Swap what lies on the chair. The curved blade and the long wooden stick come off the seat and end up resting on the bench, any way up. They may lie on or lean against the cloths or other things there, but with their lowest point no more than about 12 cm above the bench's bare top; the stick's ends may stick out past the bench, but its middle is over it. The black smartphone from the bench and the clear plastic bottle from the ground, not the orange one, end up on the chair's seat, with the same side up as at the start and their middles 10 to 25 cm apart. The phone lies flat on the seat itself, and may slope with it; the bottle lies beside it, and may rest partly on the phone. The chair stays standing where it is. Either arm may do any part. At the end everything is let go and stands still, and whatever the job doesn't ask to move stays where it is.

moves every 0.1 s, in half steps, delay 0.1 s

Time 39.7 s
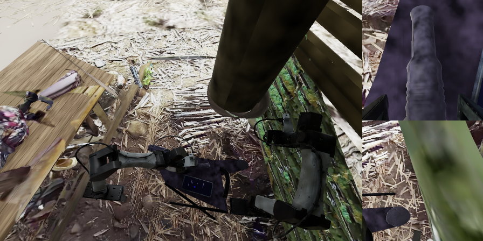C558 R612672332500589545600503494098 L517735317569572506505504400064

L511520502
L512504503
L513500502
L509502501
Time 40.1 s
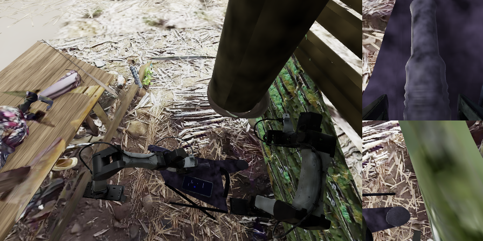C558 R612672332500589545600503494098 L518737317570571507505504400064

L507504500
L504504501
hold
L502500501500500500460
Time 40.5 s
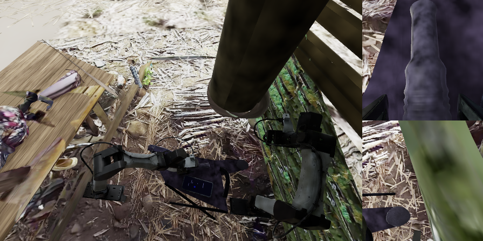C558 R612672332500589545600503494098 L519738317571570507506504400064

L502498501501500498460
L502498501501500498460
L501498503501500498461
L501496503501500498461
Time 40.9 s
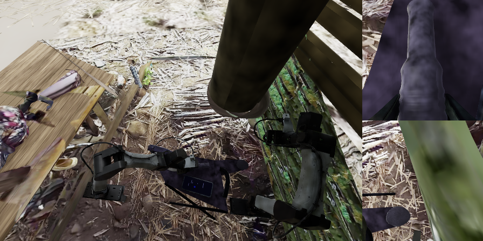C558 R612672332500589545600503494098 L519738317571571506505504400040

L501496503501500498461
L501474503
L501450503
L491420506497496501490
L483392508494492501490
L477376513491490499490
L482360519491488492490
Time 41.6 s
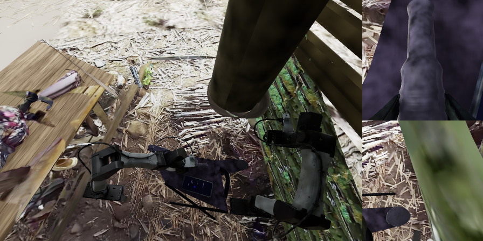C558 R612672332500589545600503494098 L515736316565576506507502400040

L497376522496490485490
L504400515497494483490
L511424505498498484490
L513434502500500486490
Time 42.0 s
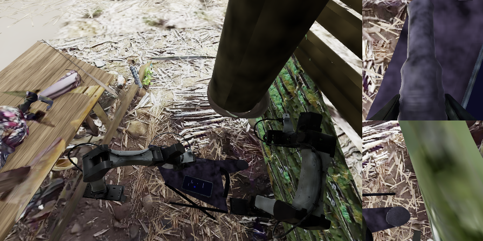C558 R612672332500589545600503494098 L512728318564577507512499401040

L518430505502502482490
L523426506503502481490
L523428506503502481490
L519440503502502482490
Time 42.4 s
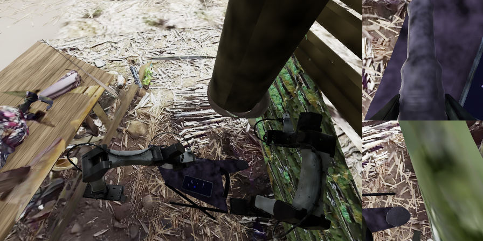C558 R612672332500589545600503494098 L512725318564576507513498401040

L511466502501502488490
L504494501
L502508501
L503510499
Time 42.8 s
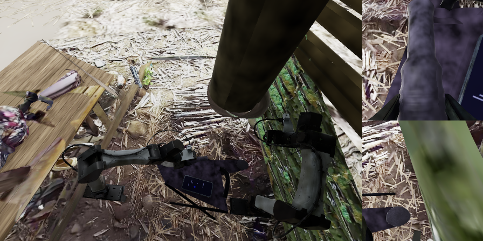C558 R612672332500589545600503494098 L514718319569572507512498401040

L502510501
L502510501
L502512501
L500512500
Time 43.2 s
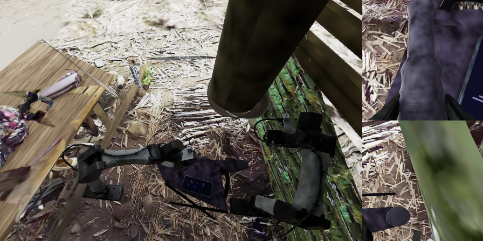C558 R612672332500589545600503494098 L514718319570571507512498401040

L498514499
L498514499
L498514499
L496512499
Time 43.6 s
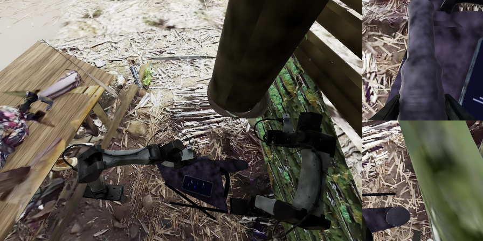C558 R612672332500589545600503494098 L515718319570571507512498401040

L496508499
L497504498
L497504498
L497504498
L496504499
L473492511498494503490
L450478524499488504490
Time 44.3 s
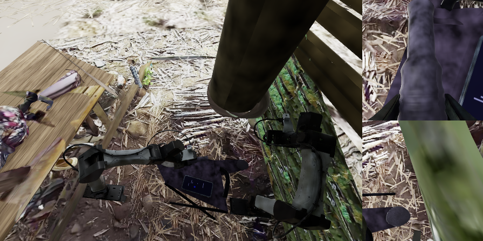C558 R612672332500589545600503494098 L515719319569572507512498401040

L410452545498476503490
L376420559499468502490
L356400568500462500490
L350398570502460501490
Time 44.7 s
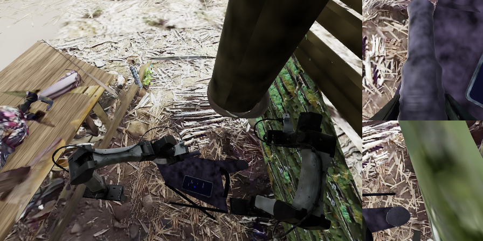C558 R612672332500589545600503494098 L501715326567573513523496403040

L342418563499460504490
L336438554496460509490
L332450547495460511490
L332450542493462510490
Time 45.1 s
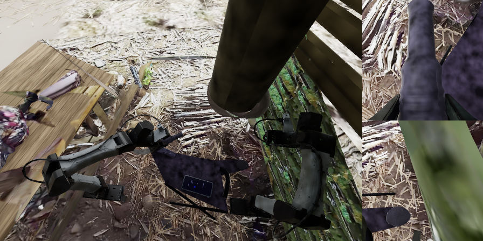C558 R612672332500589545600503494098 L478698340565570530545497411040

L331448537494464508490
L333444530494466508490
L339436522498468506490
L345426517501470503490
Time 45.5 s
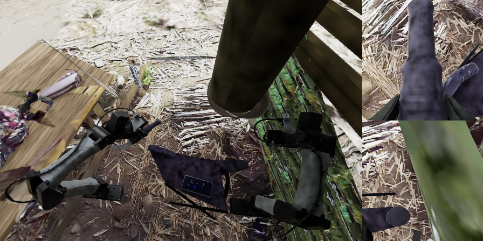C558 R612672332500589545600503494098 L451691350553573544567497425040

L345422509503472502490
L345426505503472502490
L348432497503474502490
L351438492502476504490
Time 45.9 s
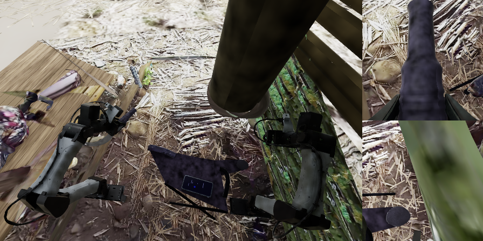C558 R612672332500589545600503494098 L422680357539572557583499444040

L354442484502478504490
L357446484502480504490
L358460482499482502490
L361470482497484501490
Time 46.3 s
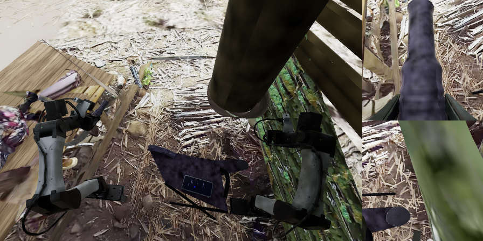C558 R612672332500589545600503494098 L392671358522571567594503466040

L363482478498488499490
L367486476498490499490
L383498477497494498490
L396506479497498498490
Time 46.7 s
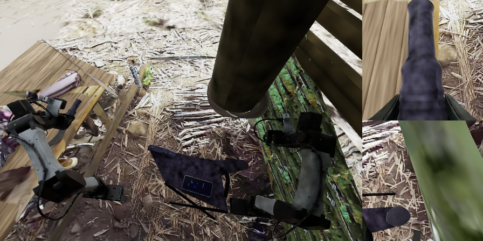C558 R612672332500589545600503494098 L363670356507572569599506484040

L440516486498506496490
L472520491499508494490
L506520499502512494490
L519522503504512493490
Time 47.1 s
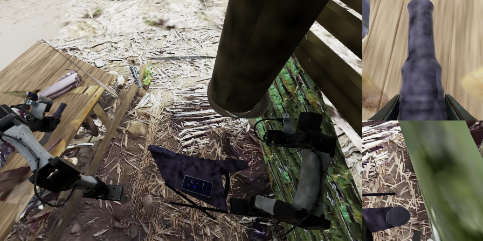C558 R612672332500589545600503494098 L347674353502575566599507490040

L524530507504510491490
L526530505504510493490
L526510505506508494490
L525494502507508497490
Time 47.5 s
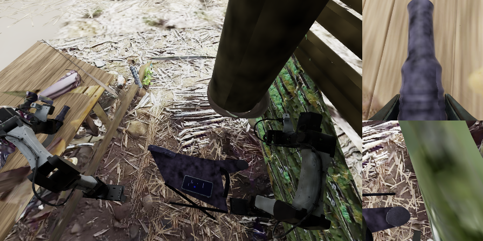C558 R612672332500589545600503494098 L346680354504576565599505488040

L523492501505508496490
L524492499504508493490
L527492499504508493490
L527492499504508493490
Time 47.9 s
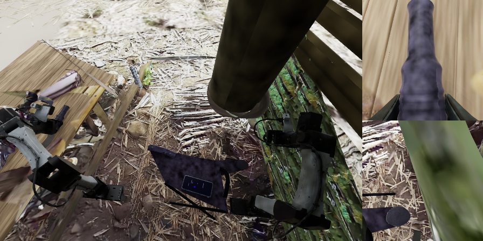C558 R612672332500589545600503494098 L346680354503575566599507488040

L526494498503506492518
L522494496502506494518
L518496495501504496517
L507508493495500497500
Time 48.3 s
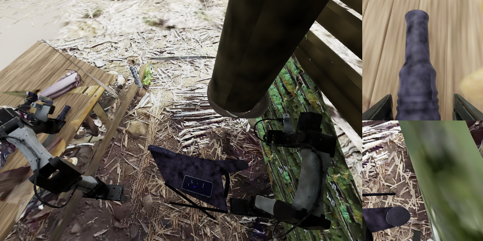C558 R612672332500589545600503494098 L349677355506571570599506485056

L500518493491498496500
L497520493491496496500
L496520495491496496500
L495518497492496497500
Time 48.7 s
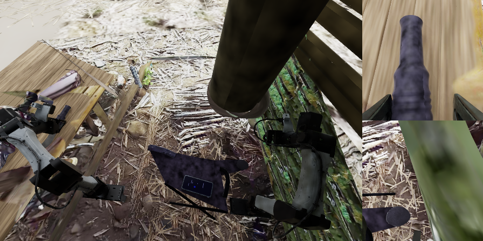C558 R612672332500589545600503494098 L350677355507571570599506484056

L493518496492496497500
L496516495492498497500
L498512496
L499506497
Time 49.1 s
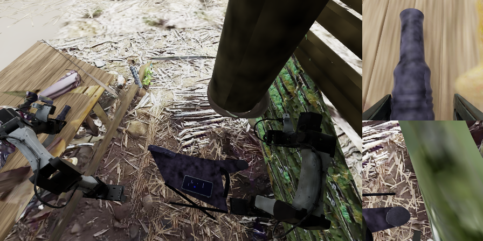C558 R612672332500589545600503494098 L349679354508573568599504484056

hold
hold
hold
L499496502
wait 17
L500474493500500500540
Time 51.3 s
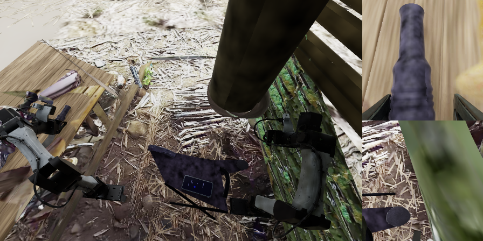C558 R612672332500589545600503494098 L349679354507574567599504485056

L498446484500500500540
L500416471501492498523
L506406456499484494500
L512422436496462488500
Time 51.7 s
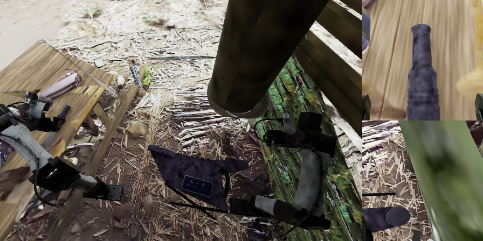C558 R612672332500589545600503494098 L348668353503572569599508487097

L516442426495444482500
L512476400491422477500
L506482376492408480500
L496494355493398481500
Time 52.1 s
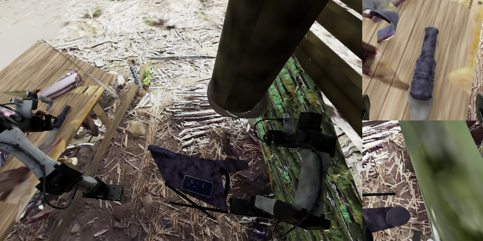C558 R612672332500589545600503494098 L349657343489571569599504512097

L490510346493394481500
L483524342492392480500
L478526341493394481500
L478530339494394484500
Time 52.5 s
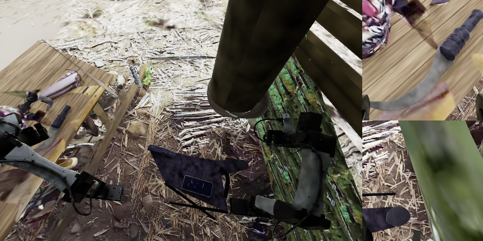C558 R612672332500589545600503494098 L348654320460572556580499559097

L481532338494396484500
L490536339496400485500
L495536342496402485500
L508540347496402485500
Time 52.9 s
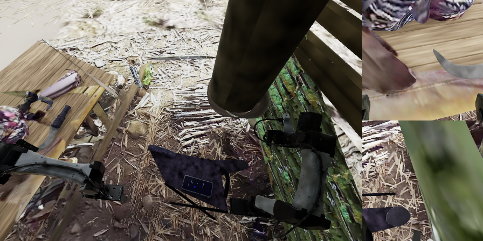C558 R612672332500589545600503494098 L344656295440576527537496593097

L519538352497404486500
L537542354498404484500
L552542357500402486500
L567548367501404484500
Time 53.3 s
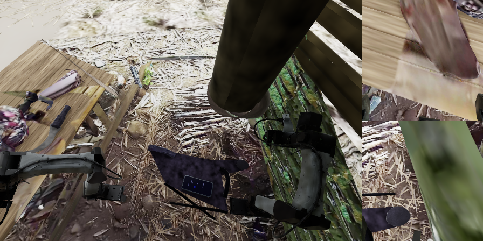C558 R612672332500589545600503494098 L347661272439579496486495599097

L578550376502404482500
L587560387504404483500
L591568392504404483500
L589588396506404484500
